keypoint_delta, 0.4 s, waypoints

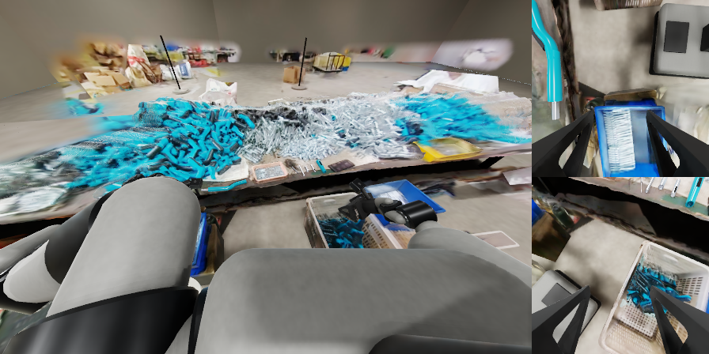R 350 551 361, -37 77 52, 82 0 57, 77. L -324 568 398, 41 91 4, 8 1 -100, 67. Base. Camera 1282, 0 72 70, 100 0 0

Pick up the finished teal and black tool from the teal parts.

R500500500504500503496500497 L500500500500500496500500505 B520501500
